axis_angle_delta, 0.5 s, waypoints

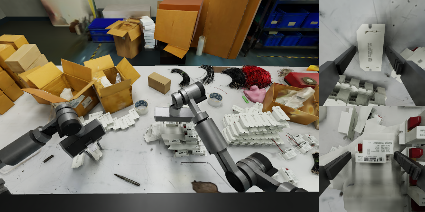R 599 -63 85, 38 -2 -92, -5 -100 0, 76. L 467 308 28, 1 -1 -100, -72 69 -1, 51. Base. Head 0 48. Camera 144 1 716, 67 0 -74, -1 -100 0

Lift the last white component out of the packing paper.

right position: 0.4 0.0 -0.7; rotation: 0.39 -0.64 -0.66 0.6; gripper: 2.5
left gripper: 5.1
